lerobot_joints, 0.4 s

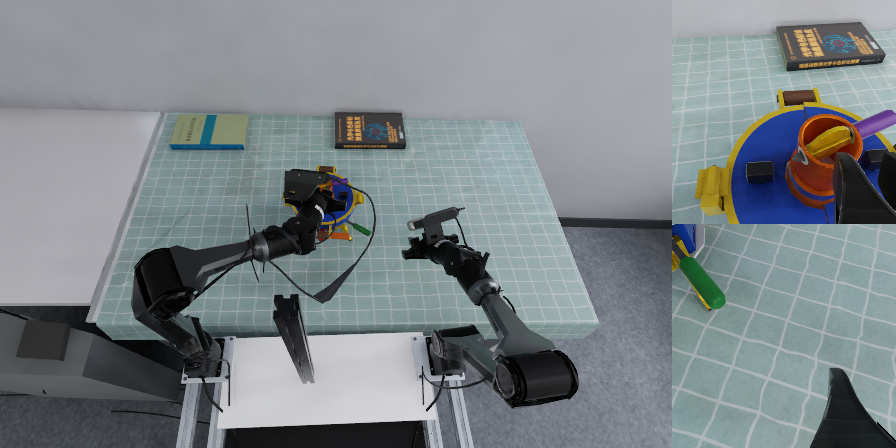R joints 6 59 -25 20 19 -29, 262 -243 147, 67 17 -72, 31 -95 6, 32. L joints -62 92 -68 70 46 -92, 347 14 249, 86 -16 -49, -17 -98 1, 18. Camera -194 -8 968, 52 -2 -85, -1 -100 2
{"right_j1.pos": 6.0, "right_j2.pos": 58.8, "right_j3.pos": -25.2, "right_j4.pos": 20.0, "right_j5.pos": 18.9, "right_j6.pos": -28.8, "right_grip.pos": 33, "left_j1.pos": -61.7, "left_j2.pos": 92.2, "left_j3.pos": -68.0, "left_j4.pos": 70.5, "left_j5.pos": 45.8, "left_j6.pos": -92.1, "left_grip.pos": 18}

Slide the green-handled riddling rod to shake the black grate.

{"right_j1.pos": 11.4, "right_j2.pos": 58.7, "right_j3.pos": -16.7, "right_j4.pos": 11.1, "right_j5.pos": 1.5, "right_j6.pos": -35.9, "right_grip.pos": 33, "left_j1.pos": -61.7, "left_j2.pos": 92.2, "left_j3.pos": -68.0, "left_j4.pos": 70.5, "left_j5.pos": 45.8, "left_j6.pos": -92.1, "left_grip.pos": 17}
